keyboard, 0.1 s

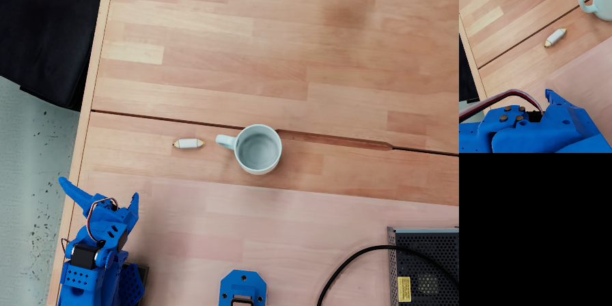R -235 767 24, 13 82 56, 79 26 -55, 114. Camera 853, -8 99 12, 100 8 0

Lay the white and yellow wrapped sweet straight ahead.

> d8 f1 w6 e4 j2 x19
